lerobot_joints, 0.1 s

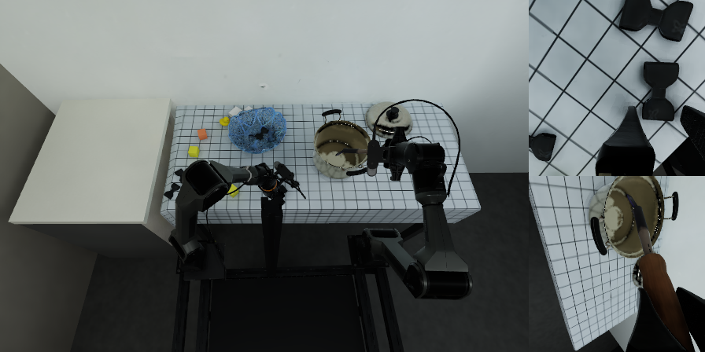R joints -3 52 -57 -1 63 -87, 222 -311 313, 57 -3 -82, 82 -4 57, 30. L joints -53 112 -55 5 25 -4, 228 16 20, 14 -17 -98, -80 -59 -1, 50. Camera -197 43 1008, 46 1 -89, -3 -100 -2
{"right_j1.pos": -2.8, "right_j2.pos": 52.4, "right_j3.pos": -56.7, "right_j4.pos": -1.1, "right_j5.pos": 63.0, "right_j6.pos": -87.4, "right_grip.pos": 30, "left_j1.pos": -52.5, "left_j2.pos": 111.7, "left_j3.pos": -55.0, "left_j4.pos": 5.1, "left_j5.pos": 25.1, "left_j6.pos": -3.5, "left_grip.pos": 50}

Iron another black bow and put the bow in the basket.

{"right_j1.pos": -2.8, "right_j2.pos": 52.4, "right_j3.pos": -56.7, "right_j4.pos": -1.1, "right_j5.pos": 63.0, "right_j6.pos": -87.4, "right_grip.pos": 0, "left_j1.pos": -52.4, "left_j2.pos": 112.7, "left_j3.pos": -55.2, "left_j4.pos": 5.0, "left_j5.pos": 25.1, "left_j6.pos": -3.4, "left_grip.pos": 50}
